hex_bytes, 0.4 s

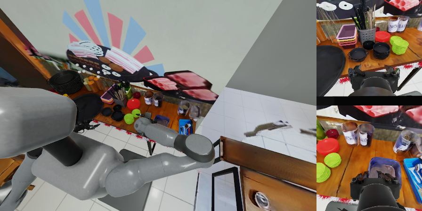R -33 830 481, 18 80 58, 98 -8 -20, 29. L -580 893 499, 43 59 68, 85 0 -53, 89. Camera 1018, 0 79 62, 100 0 0

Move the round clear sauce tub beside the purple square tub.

ACCBA1A989898385C3A92800800800800800800000
